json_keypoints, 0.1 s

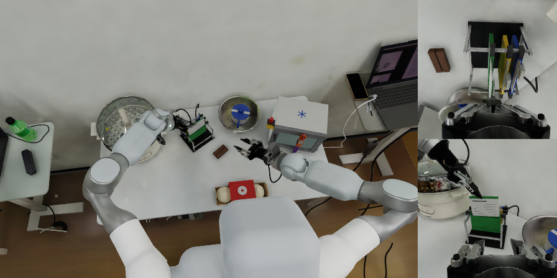R 546 -114 223, 65 57 -50, 66 -75 0, 43. L 695 84 180, 32 -54 -78, 86 51 0, 2. Camera 14 57 1409, 43 -3 -90, -11 -99 -2
{"right": {"points": [467.4, -183.0, 283.3, 524.6, -90.6, 223.5, 566.4, -138.2, 223.4]}, "left": {"points": [655.8, 148.8, 272.9, 704.0, 89.3, 179.9, 685.5, 78.3, 179.9]}}

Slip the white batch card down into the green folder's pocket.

{"right": {"points": [467.2, -183.0, 283.2, 524.5, -90.6, 223.3, 566.3, -138.3, 223.2]}, "left": {"points": [663.2, 141.7, 274.4, 708.4, 86.8, 177.2, 691.2, 76.5, 177.0]}}
